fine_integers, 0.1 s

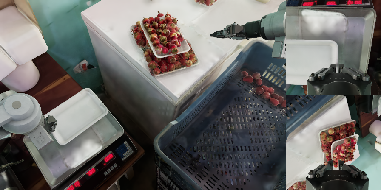R 737 -142 371, 36 64 -68, -38 77 52, 13. L 376 392 182, 17 11 -98, -75 66 -5, 8. Camera 153 26 979, 46 7 -88, 14 -99 0
73676,-14151,37077,-3360,24777,8715,1332,37633,39223,18177,-12103,26781,496,787

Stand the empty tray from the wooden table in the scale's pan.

73675,-14151,37074,-3362,24788,8708,1384,34716,38161,16815,-12021,26861,424,464
